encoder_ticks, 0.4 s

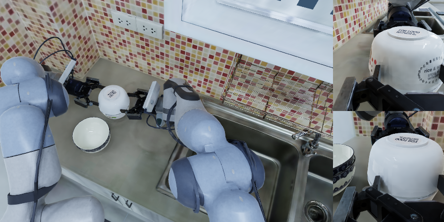R joints 34 59 5 -78 99 120 42, 521 393 86, -17 97 -20, 98 17 1, 88. L joints 41 57 12 -80 -60 69 -31, 505 493 95, 18 -96 -19, -98 -19 1, 88. Camera 65 -30 962, 48 22 -85, 42 -91 0
2433,2718,2104,1160,3174,3413,2523,88,2512,2698,2184,1140,1362,2831,1692,88

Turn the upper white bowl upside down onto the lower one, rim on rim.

2445,2719,2114,1170,3166,3402,2544,88,2497,2724,2165,1156,1348,2839,1688,88
